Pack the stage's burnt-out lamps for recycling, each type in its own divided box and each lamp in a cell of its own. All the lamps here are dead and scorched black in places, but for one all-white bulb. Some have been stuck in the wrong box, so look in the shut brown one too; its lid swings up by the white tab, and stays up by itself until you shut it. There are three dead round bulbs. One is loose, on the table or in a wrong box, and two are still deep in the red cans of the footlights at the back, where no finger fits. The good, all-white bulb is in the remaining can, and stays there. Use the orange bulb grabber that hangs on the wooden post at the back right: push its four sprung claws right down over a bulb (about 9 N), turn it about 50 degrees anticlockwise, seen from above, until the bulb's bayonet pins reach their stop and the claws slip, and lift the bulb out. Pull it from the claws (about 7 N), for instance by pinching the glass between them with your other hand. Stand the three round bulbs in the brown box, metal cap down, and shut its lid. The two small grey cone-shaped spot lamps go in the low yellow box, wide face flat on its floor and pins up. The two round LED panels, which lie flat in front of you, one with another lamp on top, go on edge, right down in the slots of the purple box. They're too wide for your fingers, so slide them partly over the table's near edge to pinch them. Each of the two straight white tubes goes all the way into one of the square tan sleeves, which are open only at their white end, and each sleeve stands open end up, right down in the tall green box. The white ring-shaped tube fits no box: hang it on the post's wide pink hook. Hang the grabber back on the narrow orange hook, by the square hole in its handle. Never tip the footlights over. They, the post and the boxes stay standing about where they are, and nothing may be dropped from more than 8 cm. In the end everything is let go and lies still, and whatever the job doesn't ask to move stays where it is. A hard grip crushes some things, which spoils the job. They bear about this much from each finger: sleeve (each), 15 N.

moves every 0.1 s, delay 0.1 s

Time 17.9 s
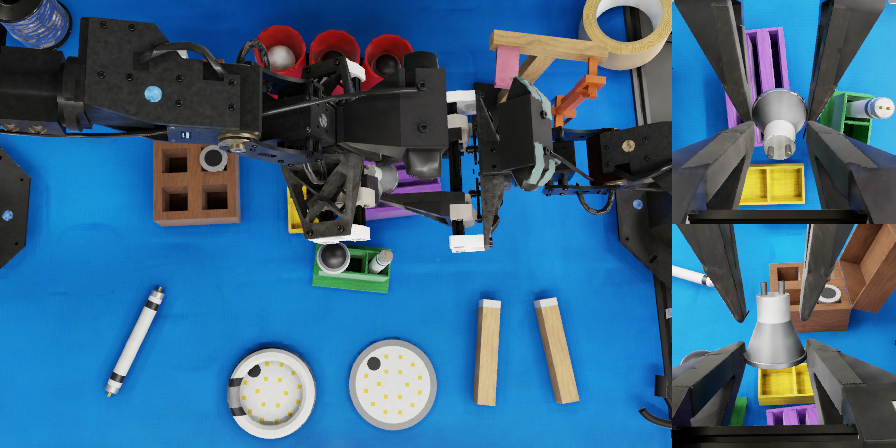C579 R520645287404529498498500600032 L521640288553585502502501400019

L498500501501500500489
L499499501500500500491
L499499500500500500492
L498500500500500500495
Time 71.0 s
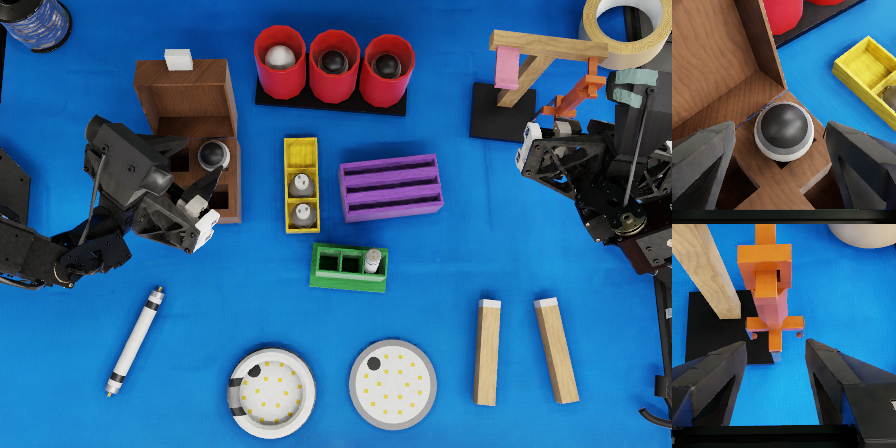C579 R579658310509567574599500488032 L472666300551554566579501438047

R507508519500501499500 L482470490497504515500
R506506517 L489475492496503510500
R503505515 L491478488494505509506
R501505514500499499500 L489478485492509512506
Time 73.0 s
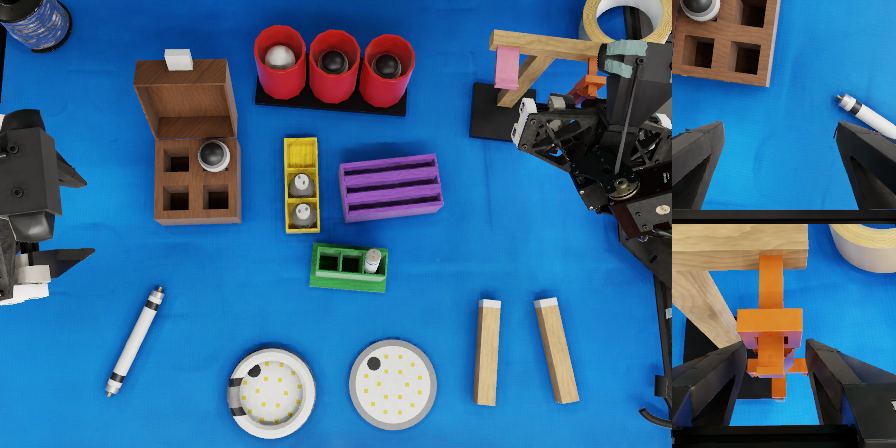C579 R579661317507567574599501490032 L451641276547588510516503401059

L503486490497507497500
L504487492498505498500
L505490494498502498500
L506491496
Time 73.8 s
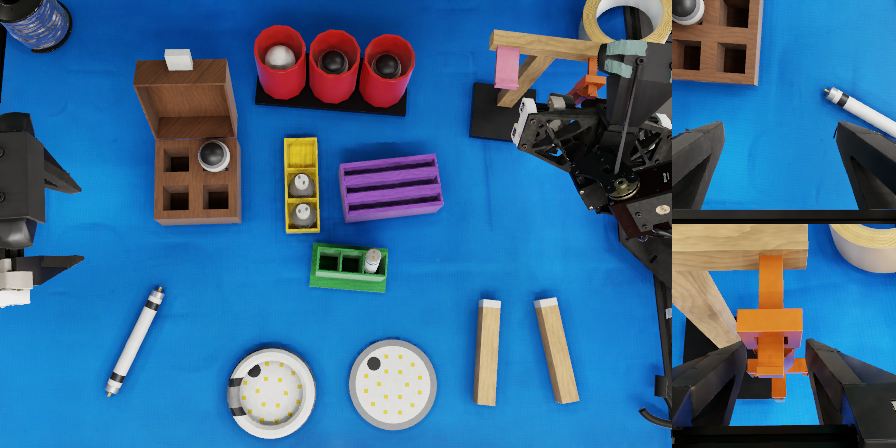C579 R579661317507567574599501490032 L451639275549587506511501401059

L504496498
L502499498
hold
hold
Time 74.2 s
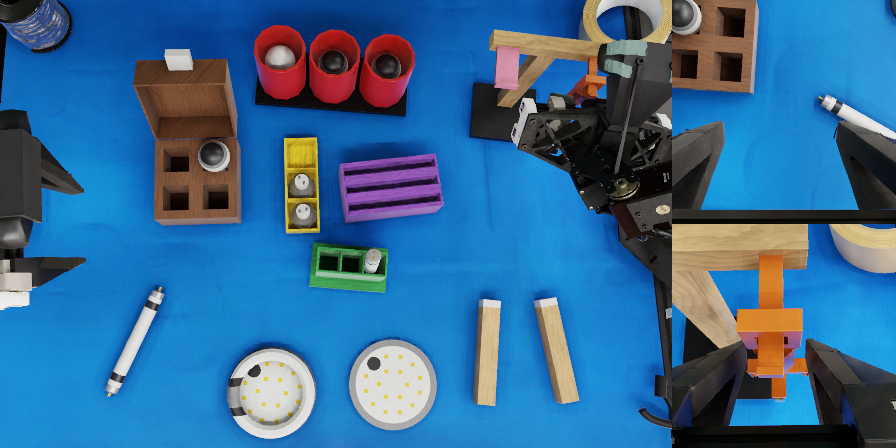C579 R579661317507567574599501490032 L452638274550586505511500401059

hold
R500500500500500500468
R501500500500500500468
R500500500500500500481
R500500500500500500484
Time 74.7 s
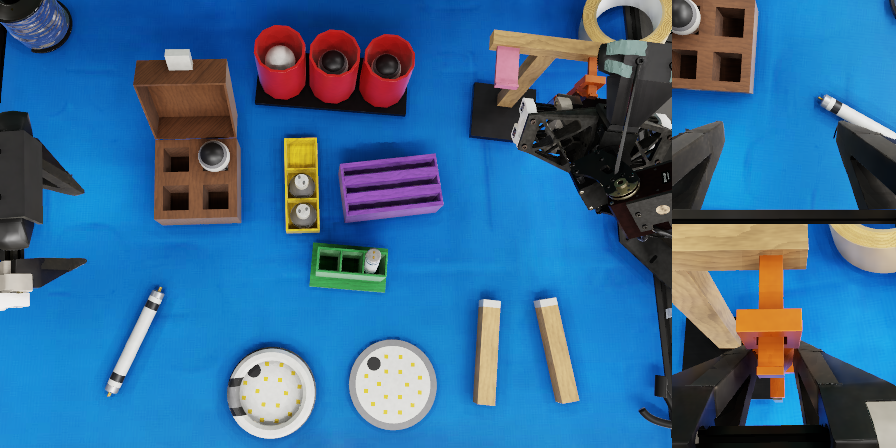C579 R579661317507567574599501490017 L452638274550586505510500401059

R500500500500500500484
R500500500500500500484
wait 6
R500498500500500502490
R500496500499500503490
R499496500
hold
R500500499
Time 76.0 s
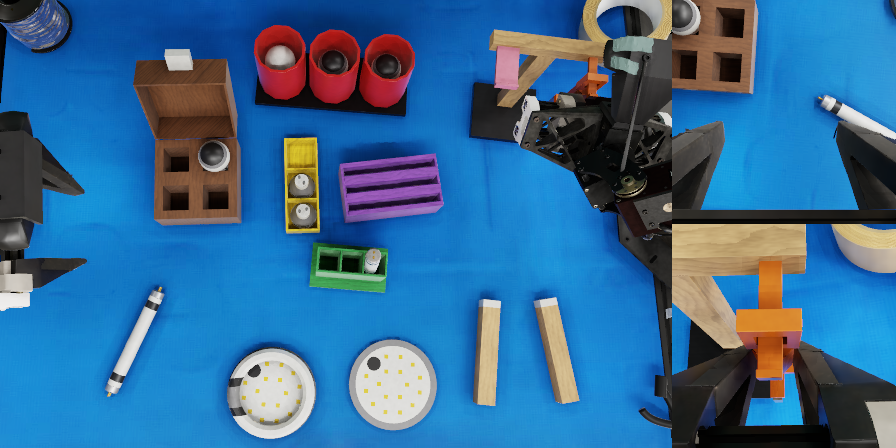C579 R579660317506568573599503490017 L452638274550586505510500401059

hold
R500499498
R500500497
R500499497
R500499496
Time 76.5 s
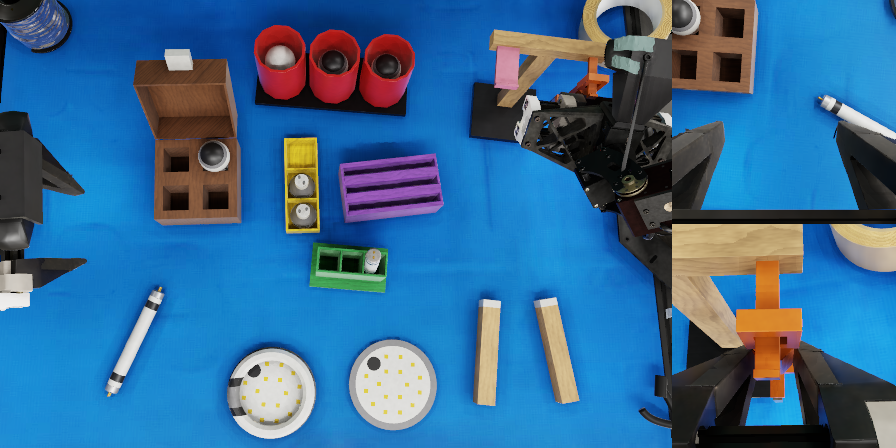C579 R579660317506568573599502489017 L452638274550586505510500401059

R499499496
R499499495500500499490
R499499496
R498499495
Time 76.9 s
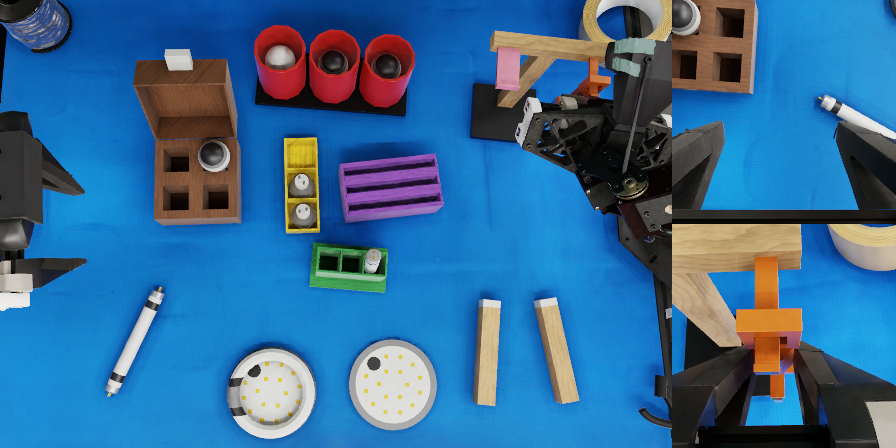C579 R580660316507568573599501489017 L452638274550586505510500401059

R497499496
R497499496
R497499497
R496499497
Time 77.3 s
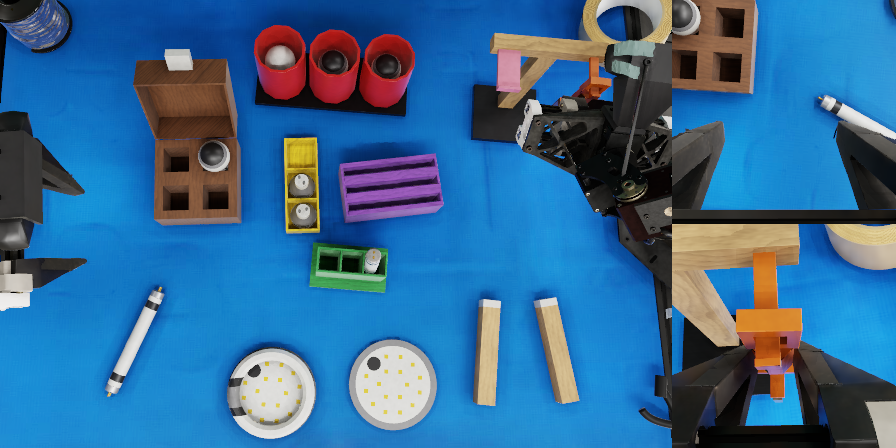C579 R580660316507568573599501489017 L452638274550586505510500401059

R497499498
R498500499
hold
hold
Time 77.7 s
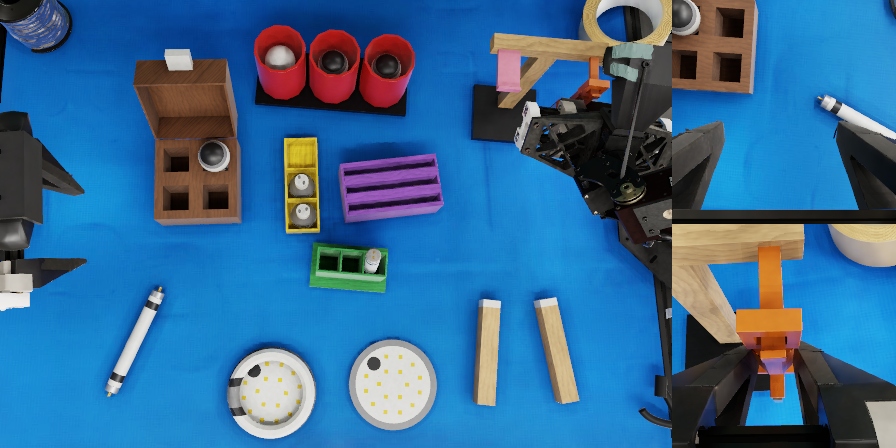C579 R579660315507568573599501489017 L452638274550586505510500401059

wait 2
R500500500
R501500500500499500490
R501500497500497500490
R501500495500496500490
R501500494500495500490
R502501494500495500490
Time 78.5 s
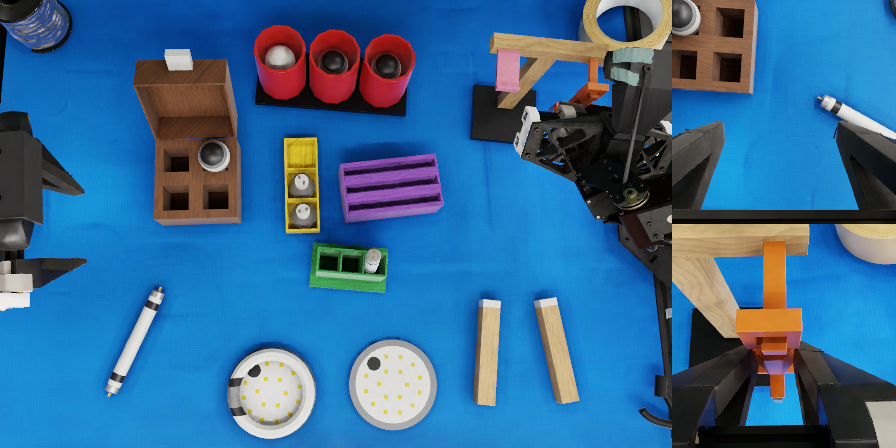C579 R578660313503568573600502493017 L452638274550586505510500401059

R503501497500497499490
R504502499
R504502501
R504501501
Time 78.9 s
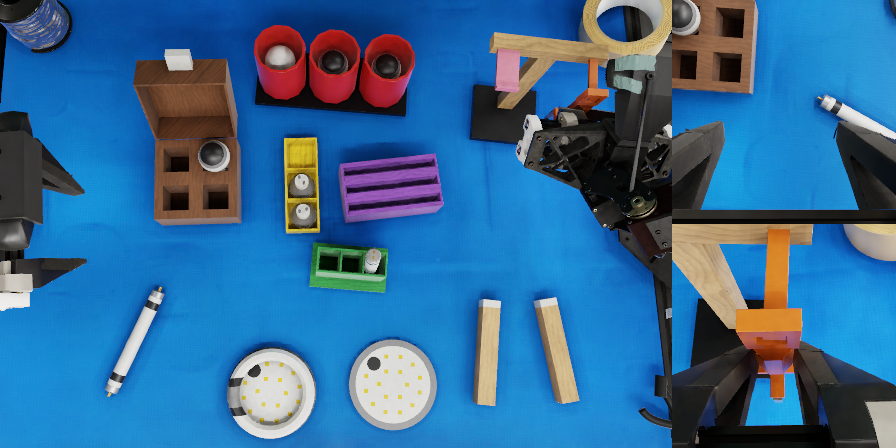C579 R578660313502568573600502495017 L452638274550586505510500401059

R504501501
R504501501
R503502501
R502501501
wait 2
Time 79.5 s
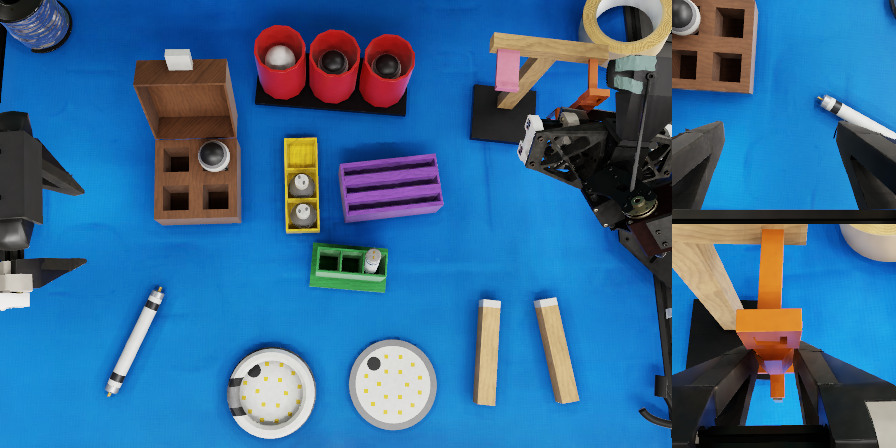C579 R579660313502568573600501496017 L452638274550586505510500401059

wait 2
R500500497500498500490
R499500494500496501490
R498500492500494501490
R497500491500494500490
R497500494500496500490
R498500497
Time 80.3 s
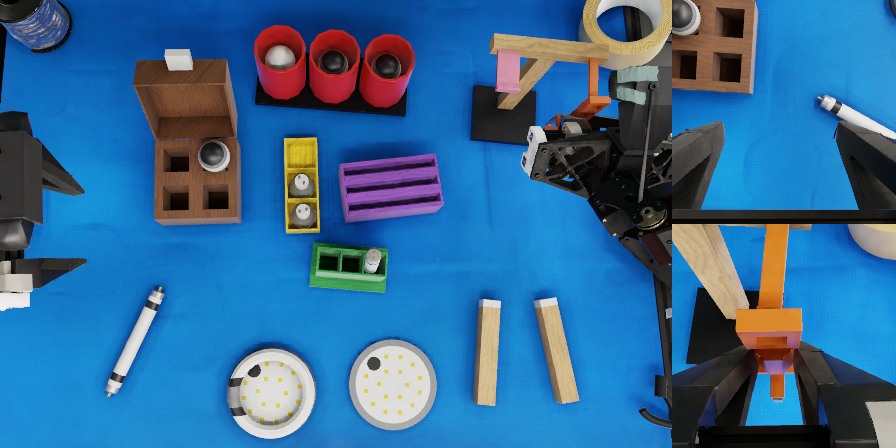C579 R578660310498568573600502502017 L452638274550586505510500401059

hold
hold
R494492485501503500490 L507499507502495497500
R489485471501507499490 L515499513504490494500
R462474471502513500490 L529496520507483487500
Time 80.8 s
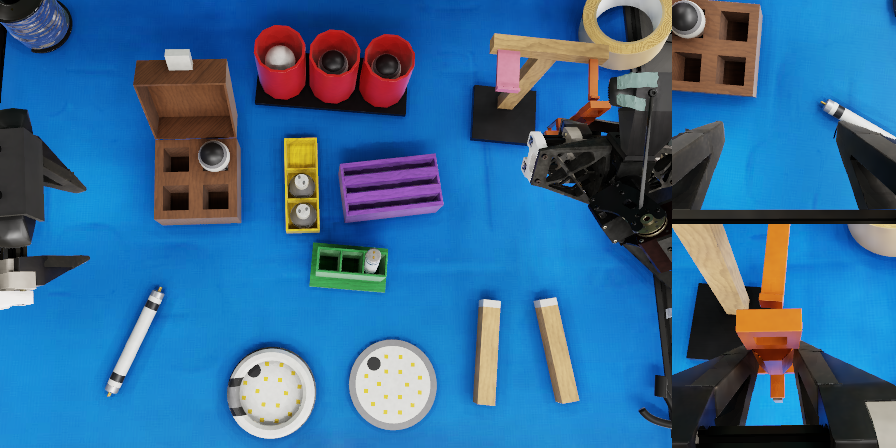C579 R576657305502567574600500498017 L455637277554583512519502402059

R438467480502518501490 L539493524509479481500
R422467497501523502490 L542490519509482477496
R418469508501524502490 L540488512508487476500
R417476520500526503490 L530491505506493481500
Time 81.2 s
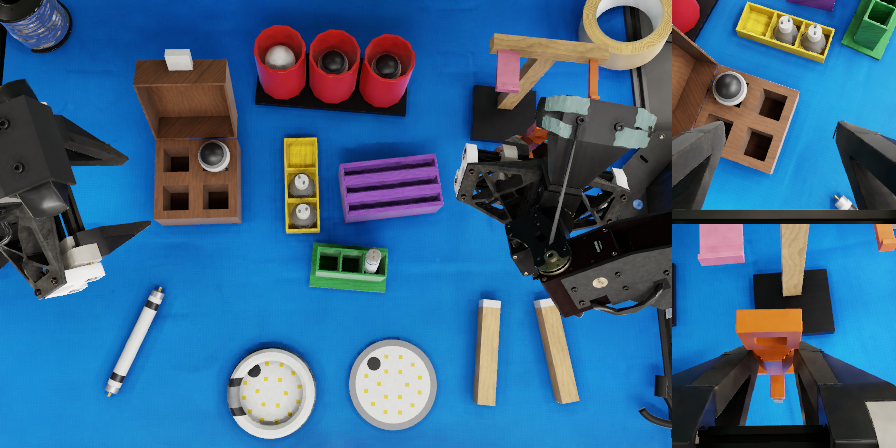C579 R550647302520565573596500474017 L470633283569565532542500409056

R418481529500527502490 L522494502505497486500
R427489539499526502490 L511498501504499493500
R437494545498526503490 L503502502503500497500
R455499542498522504490 L499503502
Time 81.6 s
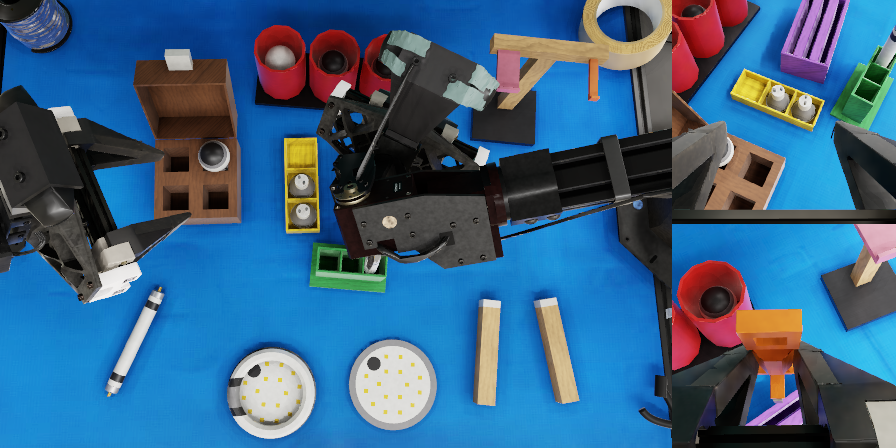C579 R527646311539565565586499449017 L474631283574557535543499410056

R469499537498517504490 L498504502
R484497522499510503490 L497504502
R492493510500505503490 L497504502
R496491503500502503490 L498503502
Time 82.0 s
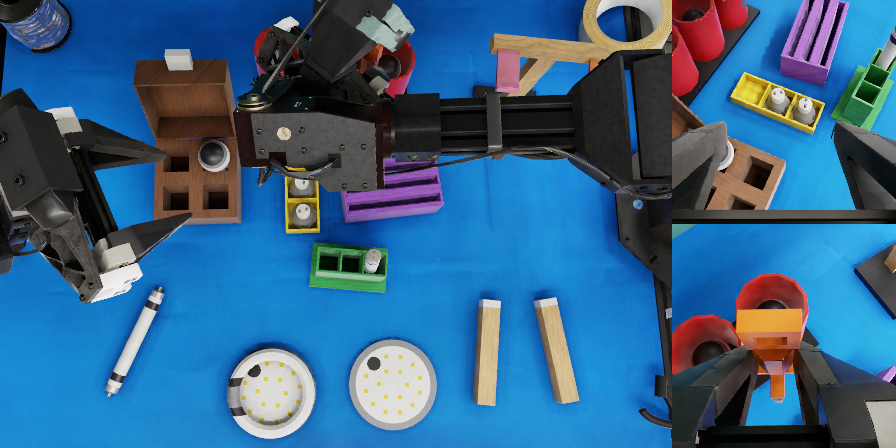C579 R520648320548566557578498437017 L474631283574557535543500410056

R497490501500500504490 L498501502
R498491501500500504490
R498491502500500504490
R499491501500500503490
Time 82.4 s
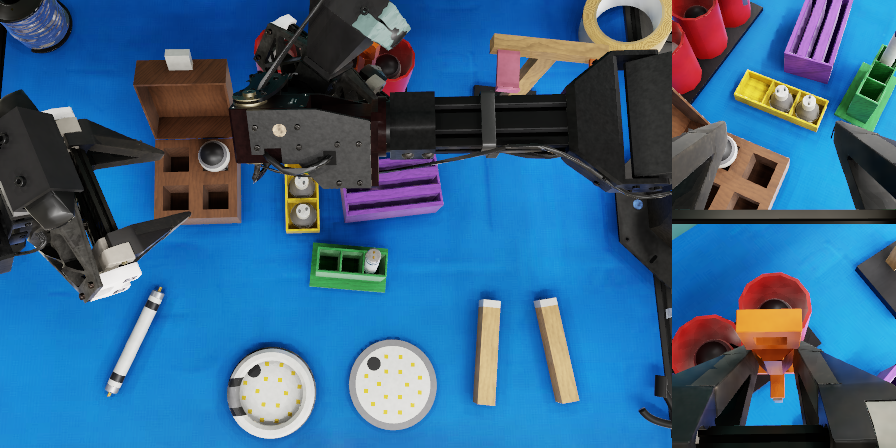C579 R520648320548566557578498437017 L474632283574557536543500410056

R499491501
R499492500
R500494500
R501497500
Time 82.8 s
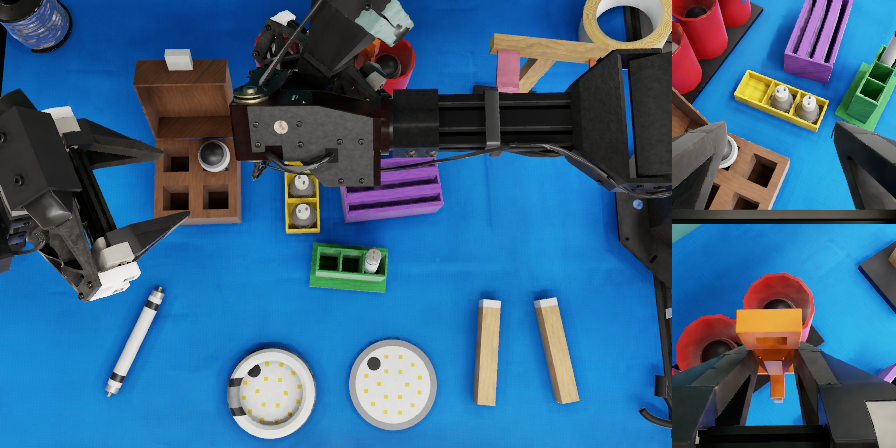C579 R519646320547567557578500437017 L474632283574557536543500410056

hold
hold
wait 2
R507502507500506500490
R513503515500511500490
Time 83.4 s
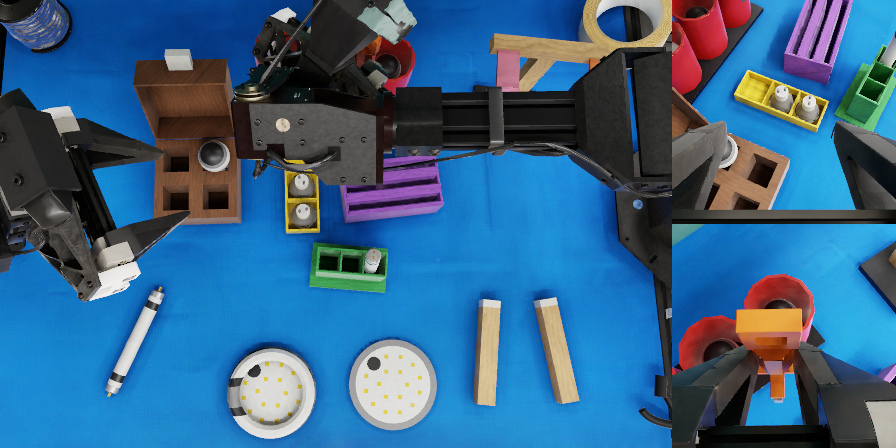C579 R520646320548568556576500435017 L474632283574557536543500410056

R519505523500516500490
R522506526500517499490
R518505520500514499490
R515505515500511499490
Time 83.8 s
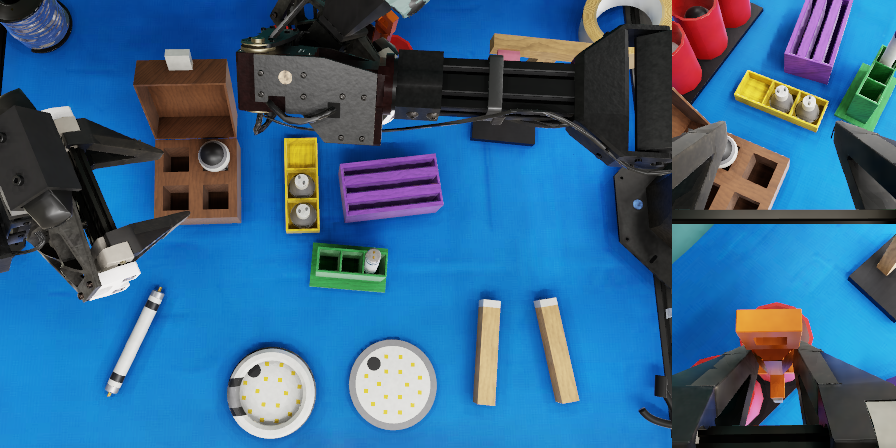C579 R526647328556568547564500423017 L474632283574557536543500410056

R512505511500510499490
R512504510500509499490
R508504508500506499490
R505504504500503499490
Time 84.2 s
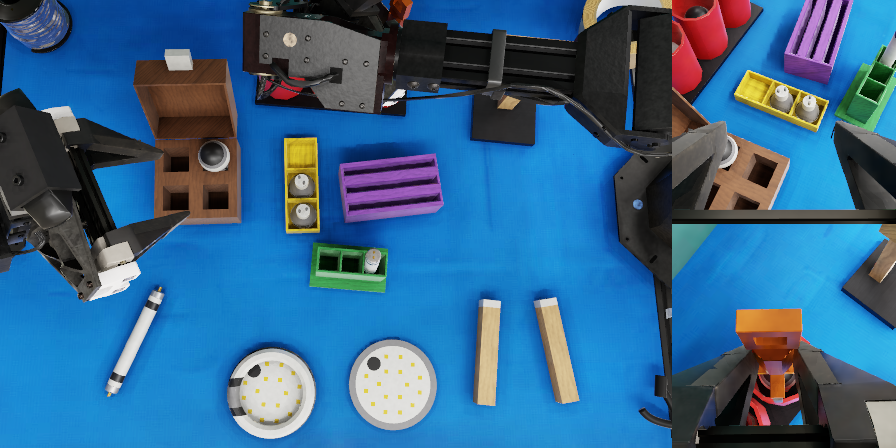C579 R528647331560568543558500419017 L474632283574557536543500410056

R503504501
R502504500
R502506500
R502510500500502498490
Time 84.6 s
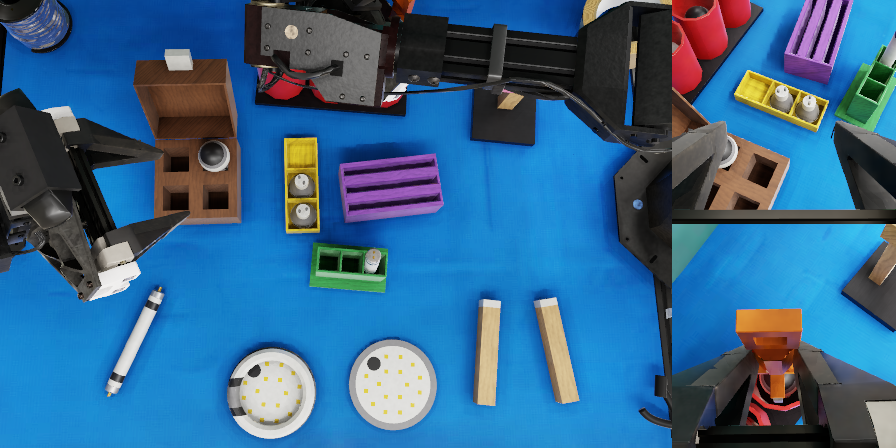C579 R529647331560568543558500418017 L474632283574557536543500410056

R501510501
R501513501499501496490
R501515501499501496490
R501516501499501496490
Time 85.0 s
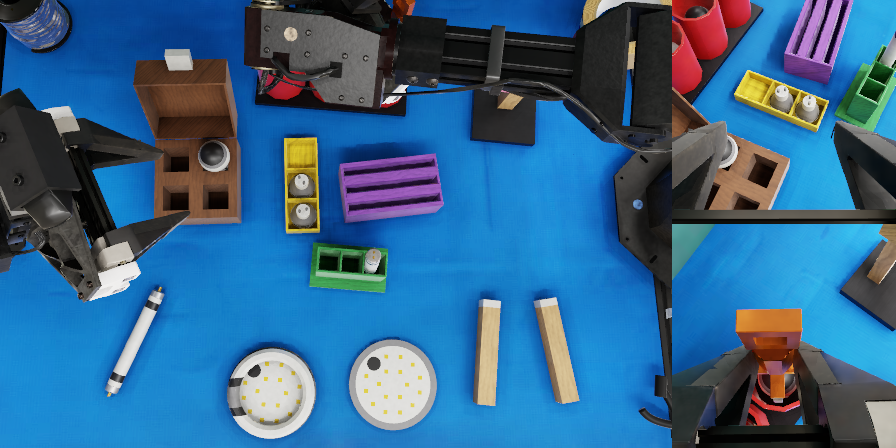C579 R529649331561567542557499418017 L474632283574557536543500410056

R501513502500500497490
R501510502500501497490
R501509502
R502508501
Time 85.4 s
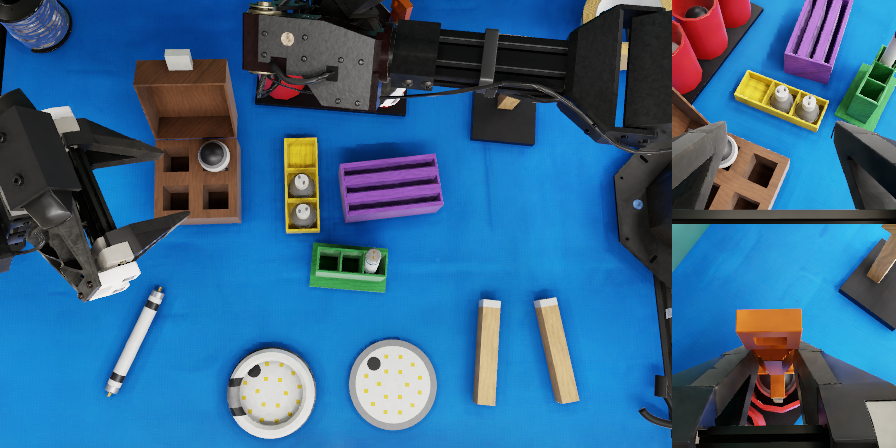C579 R529650331562566542557498418017 L474632283574557536543500410056

R501507502
R501508502
R501506502
R501503501
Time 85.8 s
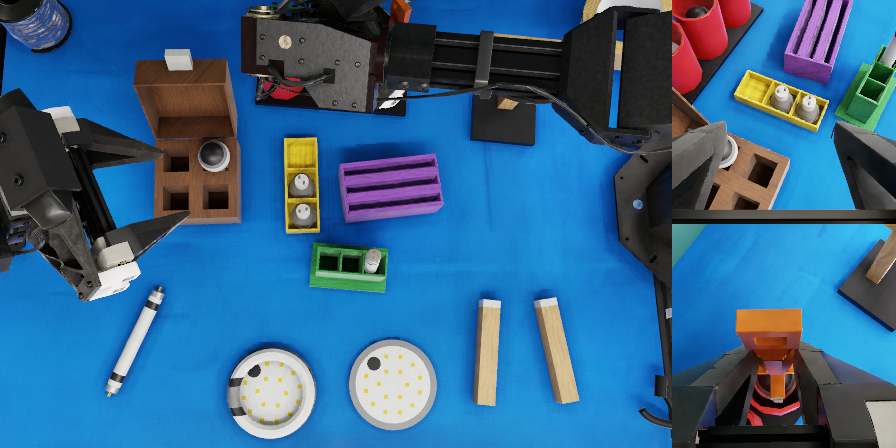C579 R529652331563566541557497418017 L474632283574557536543500410056

hold
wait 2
R500506500
R500511500500499501490
R500515500
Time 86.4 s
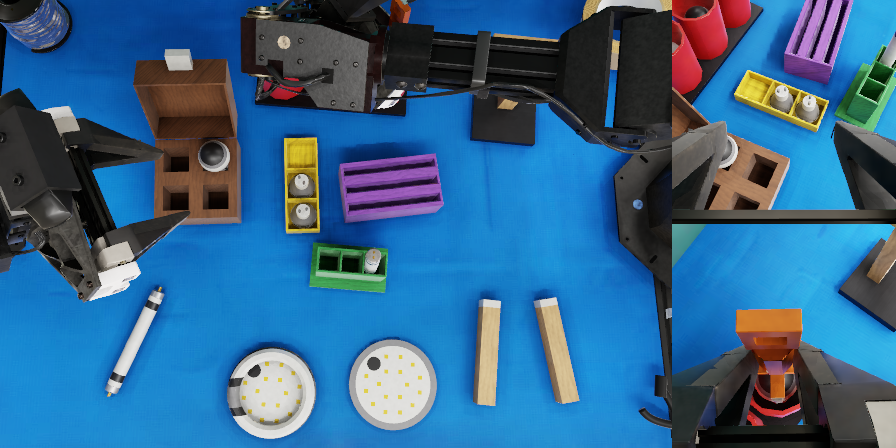C579 R529653331563565542557498418017 L474632283574557536543500410056

R501516499500499502490
R500516499
R501516498
R500518498499499502490
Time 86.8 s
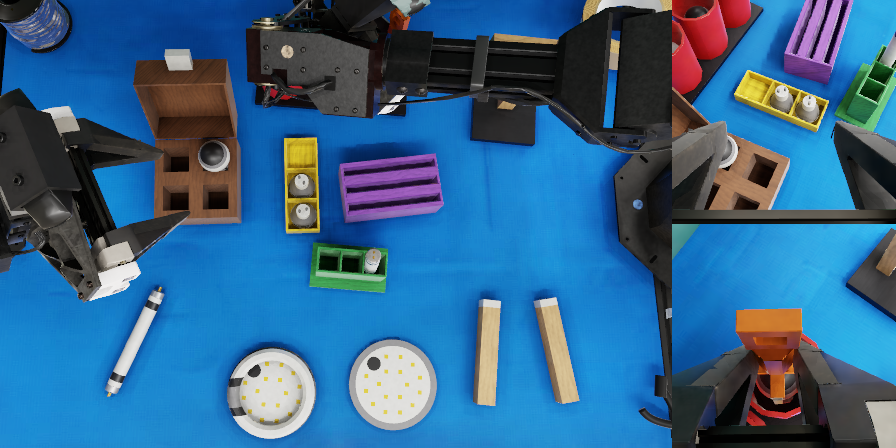C579 R529657332562566543557500418017 L474632283574557536543500410056

R500520497
R500514497
R500507497
R500503498
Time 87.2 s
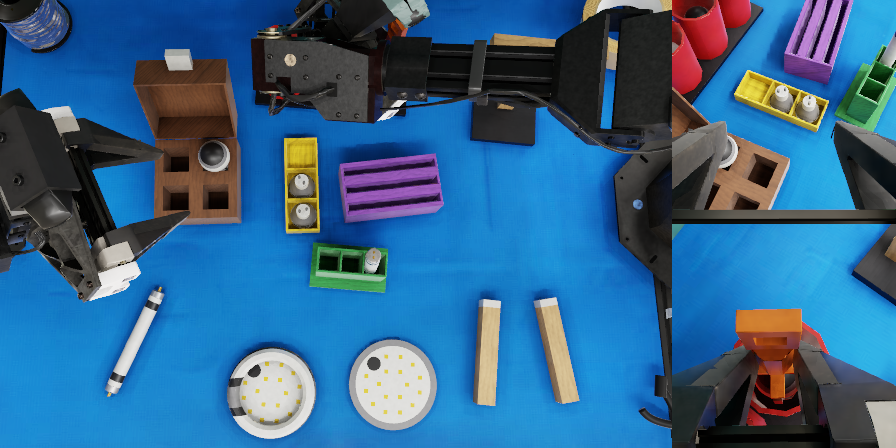C579 R529661332561567543557501418017 L474632283574557536543500410056

R500503498
R501503498
R501504498
R501503498
R500503497
R500503498499496500490
R500503498499492500490
R499502498499485500490
R498501498499479500490
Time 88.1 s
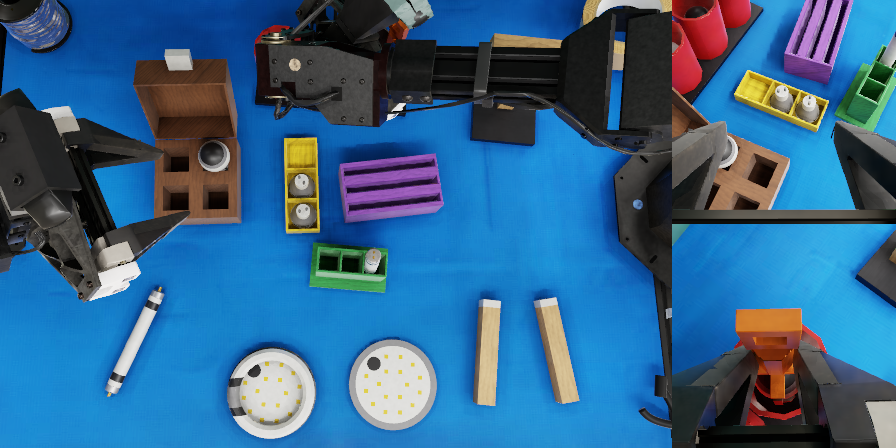C579 R529661332557567548563501422017 L474632283574557536543500410056

R498501498499476500490
R498501498499476500490
R498501498499476499490
R498501498499476499490
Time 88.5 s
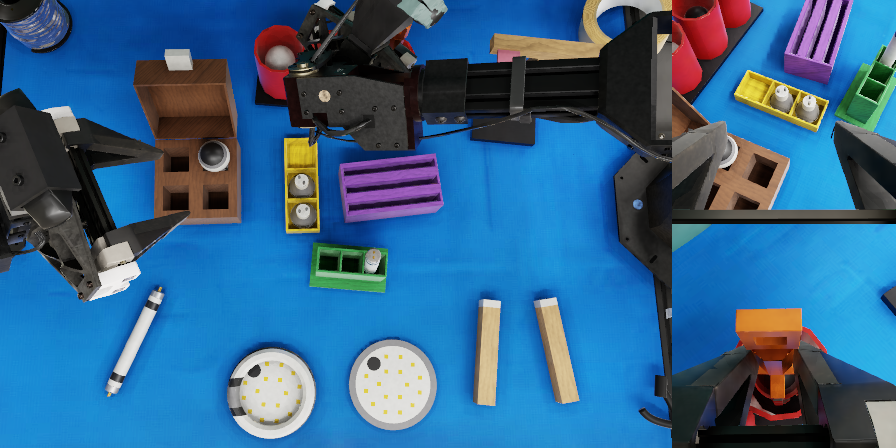C579 R529661333542567561582501442017 L474632283574557536543500410056

R498501498499476499490
R498501498499476499490
R498501498499476499490
R498502497499475499490
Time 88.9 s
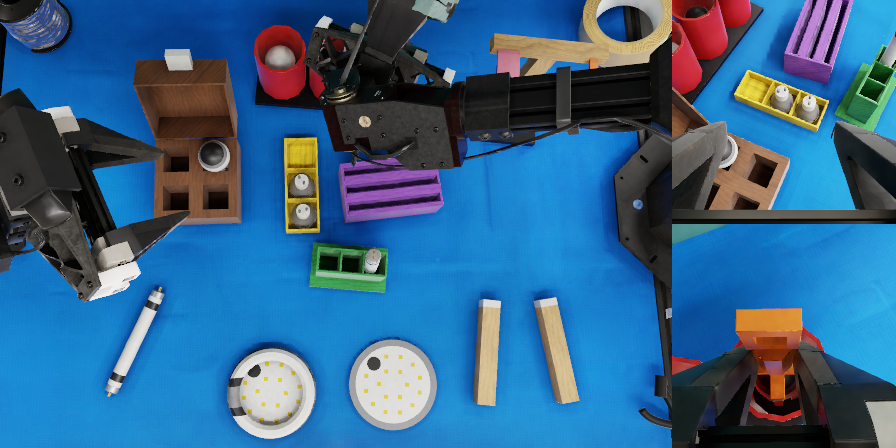C579 R528661333524567570594501467017 L474632283574557536543500410056

R498501498500475499490
R498501497500475500490
R498501497500477499490
R498500497499478499490
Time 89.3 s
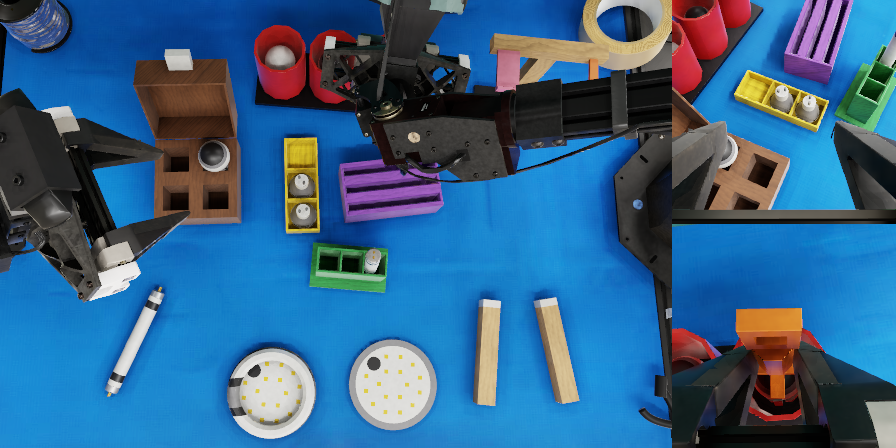C579 R528661333503567574600501494017 L474632283574557536543500410056

R498501497500483499490
R499500497500487499490
R499501497500492499490
R500501498500496499490
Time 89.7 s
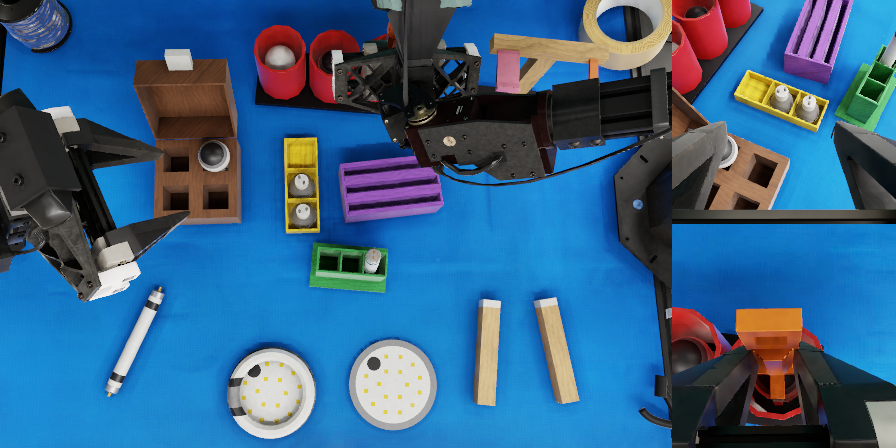C579 R527661333492567574599501510017 L474632283574557536543500410056

R500497498
R500495498
R499492498
R498489498500499501490
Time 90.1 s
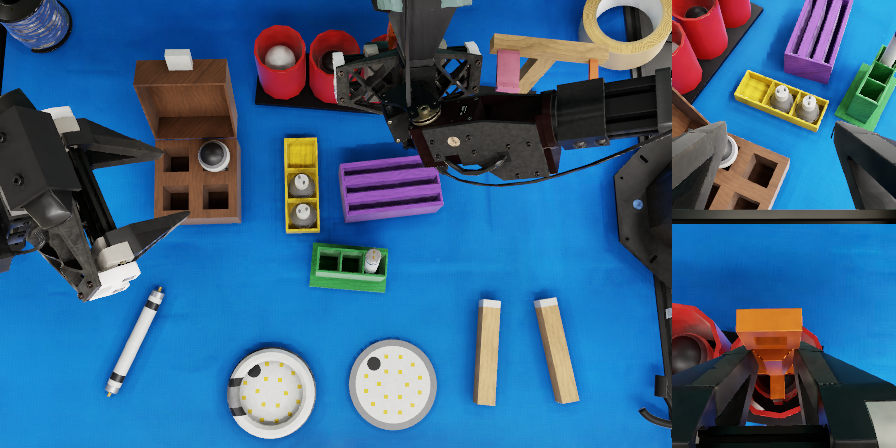C579 R527661333492567574599500511017 L474632283574557536543500410056

R496482499
R495477499500499503490
R496481499500499501490
R498486499
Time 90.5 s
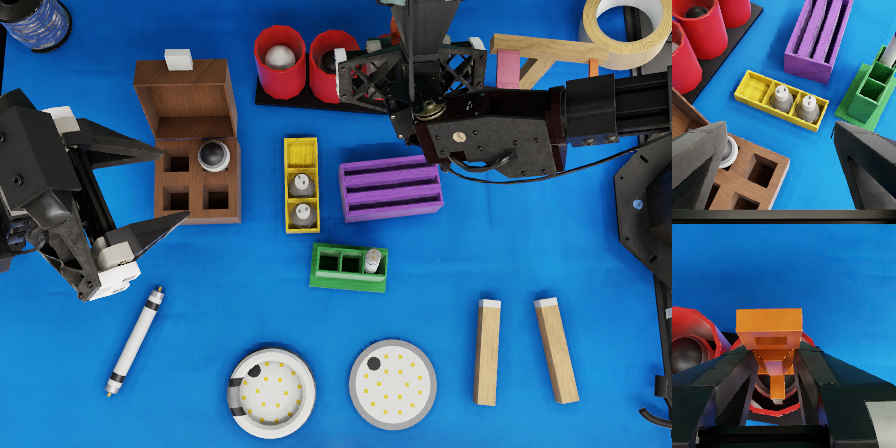C579 R528658332492567573599500511017 L474632283574557536543500410056

R498491499
R497492499
R497493499
R497494499
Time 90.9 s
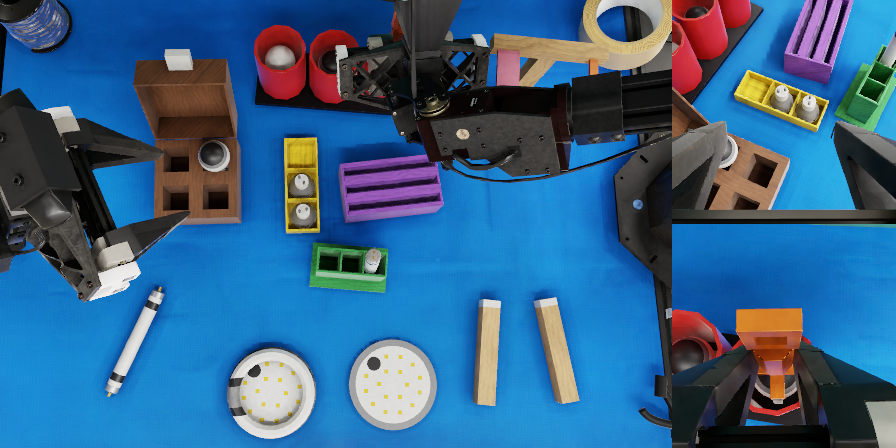C579 R528657332492567573599500511017 L474632283574557536543500410056

R497495499
R497496499
R497497499
R498498501
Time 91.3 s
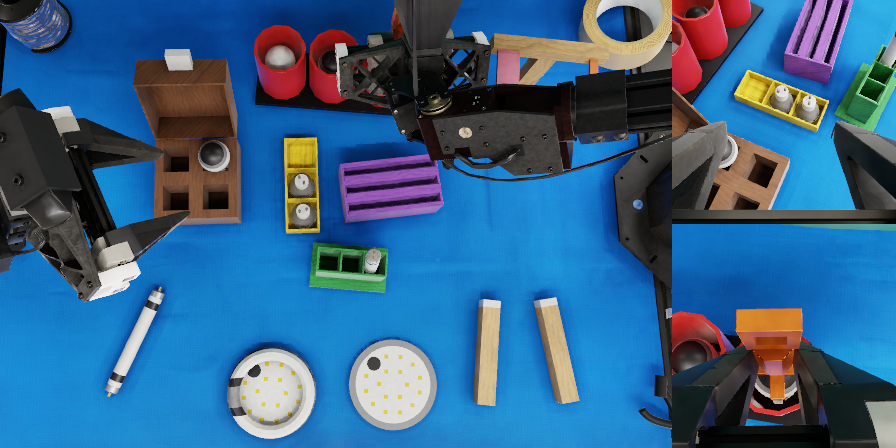C579 R527656332491567573599501511017 L474632283574557536543500410056

hold
hold
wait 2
R499494500 L510503502
R498488500500500501490 L519506506501499498500
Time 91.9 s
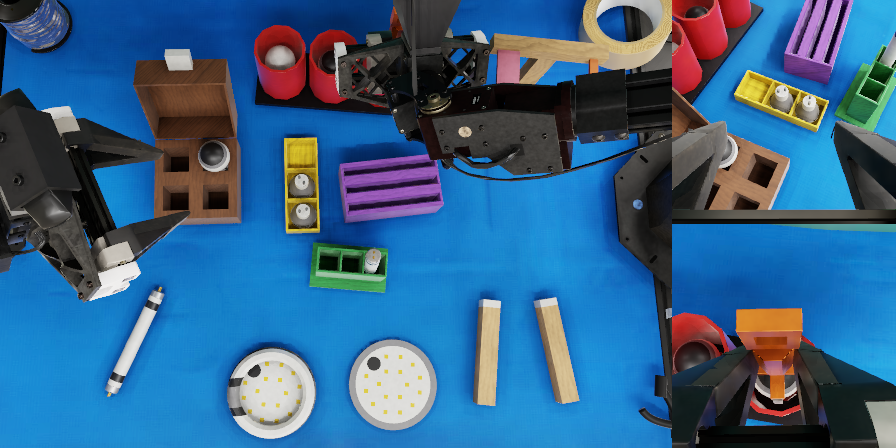C579 R527654332491567574599501512017 L475633283574557535543500410056

R497478500500500503490 L534516513
R496471500500500503490 L544522518501499498500
R497463500500500503490 L539528524502497501500
R497458500 L529531528502495504500
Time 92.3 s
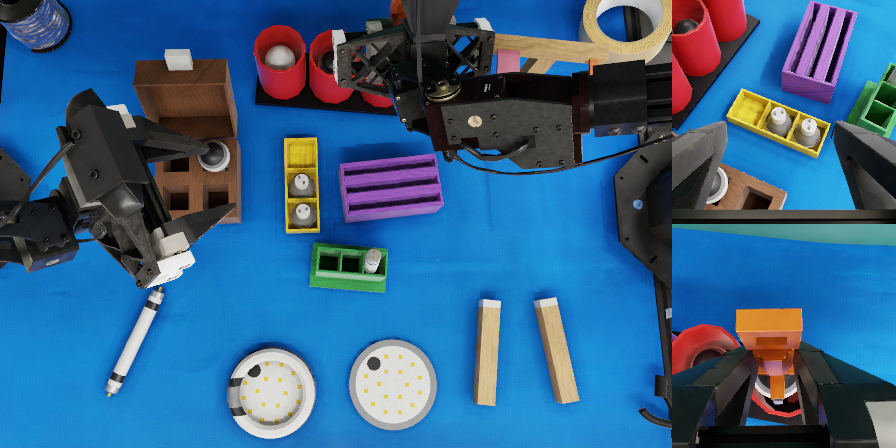C579 R526646332489567574599503513017 L486641289574556538545501411056

R501465500 L524524517500499502500
R504473500500501499490 L524515505497504499500
R505486500500501497490 L517505498497505498500
R504496499500501496490 L509499499499502498500
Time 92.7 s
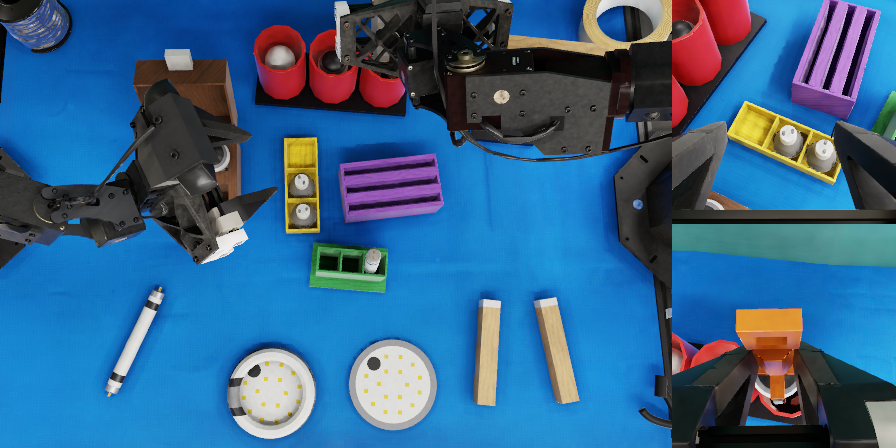C579 R527635333490567574599502512017 L493648292574558535543501410056

R493500492498491496490 L504496500
R482502485496482496490 L502496501
R467503470494468497490 L502496501
R458505458494459498490 L502497500
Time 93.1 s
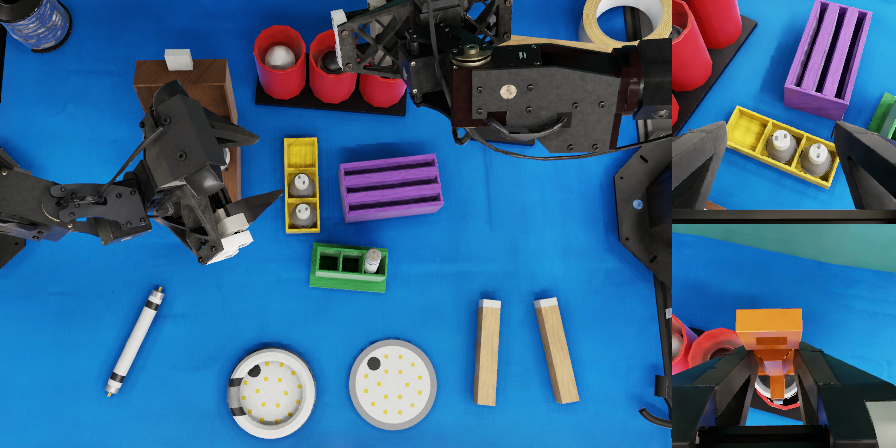C579 R522635329480570569595497531017 L494648292574557535543501409056

R455509448495453500490 L501497501
R457513443497452501490 L501497501
R464517443499455503490
R468518444500459505490
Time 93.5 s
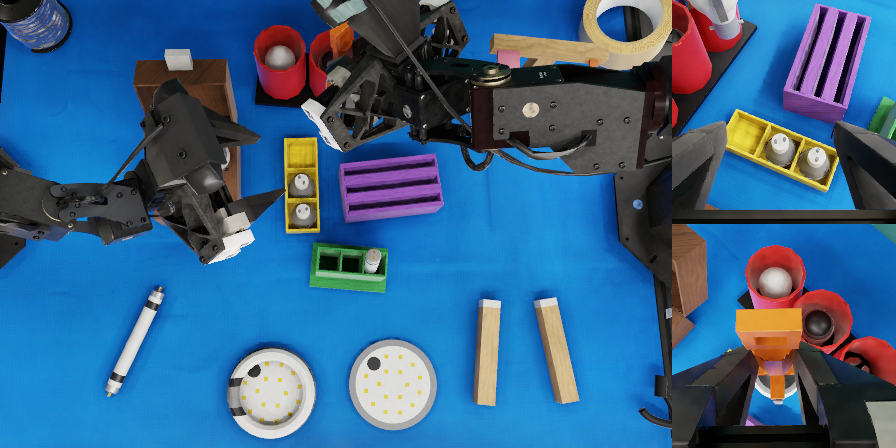C579 R507637311446571545562498578017 L494648292574557536543500410056

R477517453501468505490
R484514462501475505490
R492511477500486503490
R497509488499494501490
